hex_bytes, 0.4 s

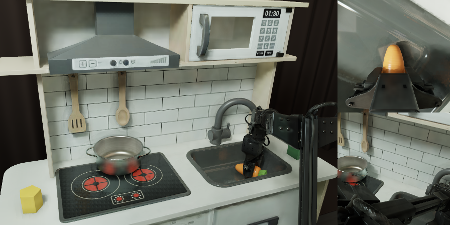R 251 450 707, 0 100 2, 64 -1 77, 36. Camera 416, 2 38 92, 100 -4 0

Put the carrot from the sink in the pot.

8677AF6CF8187FA7E462F
